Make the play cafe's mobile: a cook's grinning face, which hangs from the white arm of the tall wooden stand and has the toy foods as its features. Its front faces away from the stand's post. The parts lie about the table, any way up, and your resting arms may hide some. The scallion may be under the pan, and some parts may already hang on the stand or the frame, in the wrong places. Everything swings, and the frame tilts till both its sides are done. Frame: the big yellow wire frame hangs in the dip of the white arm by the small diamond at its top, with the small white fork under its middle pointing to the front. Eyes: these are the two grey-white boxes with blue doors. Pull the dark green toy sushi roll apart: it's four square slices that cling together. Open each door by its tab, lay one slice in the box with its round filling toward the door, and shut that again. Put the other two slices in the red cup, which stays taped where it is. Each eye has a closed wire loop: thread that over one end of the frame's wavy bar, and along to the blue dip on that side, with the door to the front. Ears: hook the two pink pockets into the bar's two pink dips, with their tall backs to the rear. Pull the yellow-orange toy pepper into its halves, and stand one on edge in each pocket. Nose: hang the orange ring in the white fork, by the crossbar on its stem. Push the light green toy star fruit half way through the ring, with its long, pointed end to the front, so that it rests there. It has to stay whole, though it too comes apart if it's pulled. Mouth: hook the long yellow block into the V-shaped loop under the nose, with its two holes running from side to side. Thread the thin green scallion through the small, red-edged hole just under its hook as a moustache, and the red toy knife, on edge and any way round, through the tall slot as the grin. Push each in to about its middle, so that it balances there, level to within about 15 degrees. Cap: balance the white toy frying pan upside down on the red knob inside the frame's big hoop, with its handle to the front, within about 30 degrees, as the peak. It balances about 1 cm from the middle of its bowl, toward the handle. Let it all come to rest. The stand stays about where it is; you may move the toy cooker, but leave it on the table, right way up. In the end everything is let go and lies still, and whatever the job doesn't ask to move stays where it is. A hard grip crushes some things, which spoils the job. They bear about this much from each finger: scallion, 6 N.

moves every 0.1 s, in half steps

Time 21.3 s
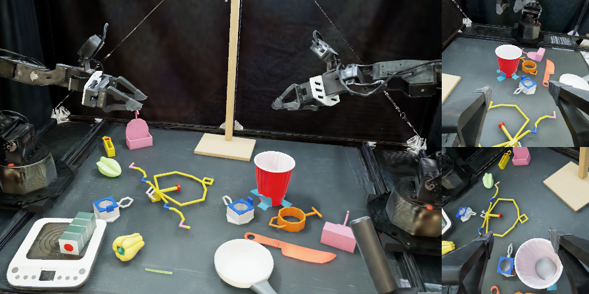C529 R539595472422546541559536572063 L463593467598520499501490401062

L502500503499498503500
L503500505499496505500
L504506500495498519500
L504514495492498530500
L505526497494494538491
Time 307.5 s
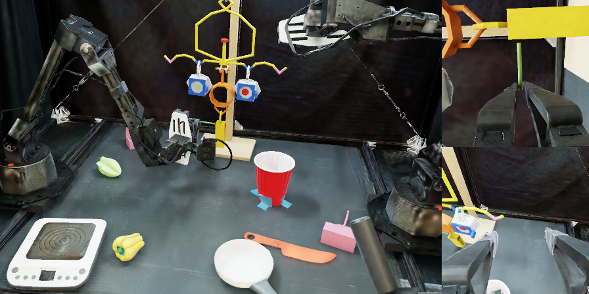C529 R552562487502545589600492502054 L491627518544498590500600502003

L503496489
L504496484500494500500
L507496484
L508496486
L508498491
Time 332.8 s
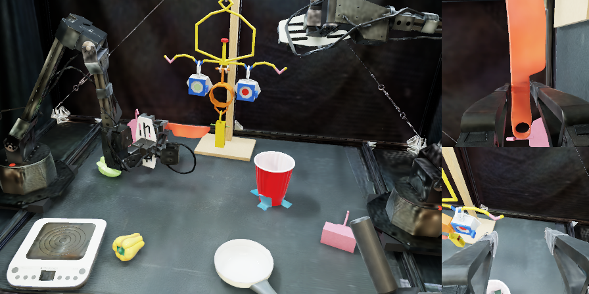C529 R552562487502545589600492502053 L468633521546498589500600502020

L493506500
L493502500
hold
L496502500
hold
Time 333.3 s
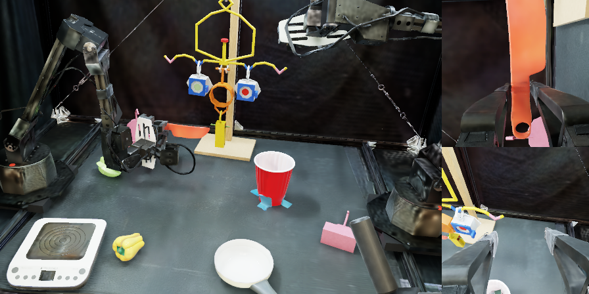C529 R552562487502545589600492502053 L468633521546498589500600502020

hold
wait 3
L506500499497502499490
L512500497
L519498496
L521496497497502499490
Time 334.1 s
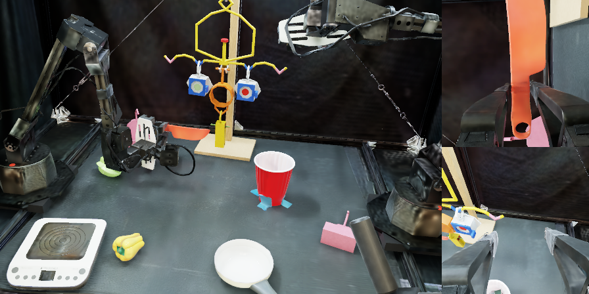C529 R552562487502545589600492502053 L468634521546500589499600501020

L525494495
L520492495
L516490495
L514488496
L513490495
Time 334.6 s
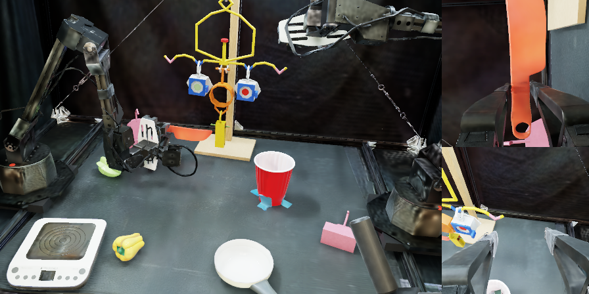C529 R552562487502545589600492502053 L470635521546501589498600500020

L511490496
L510492497
L507494496
L505496497
hold
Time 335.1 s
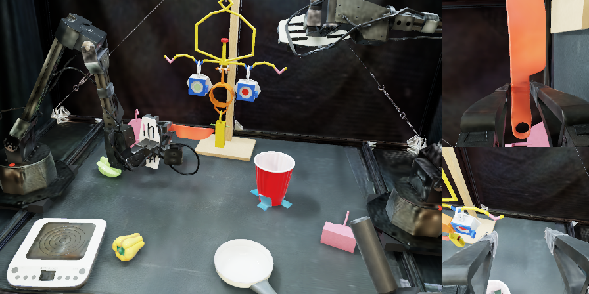C529 R552562487502545589600492502053 L471633521547500588499600500020

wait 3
L503502501
L508506498
L511504496
L513502495
L513504495500502500490
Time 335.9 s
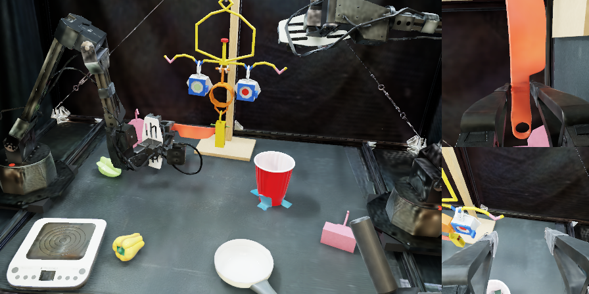C529 R552562487502545589600492502053 L473633520547500588500600500020

L508504498
L503506498
L500506500
L500506500
L500506500
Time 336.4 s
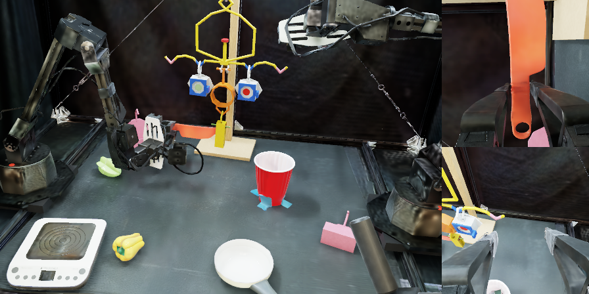C529 R552562487502545589600492502053 L474633520547500588501600500020

L500506500
L500506500
L500504500
hold
hold
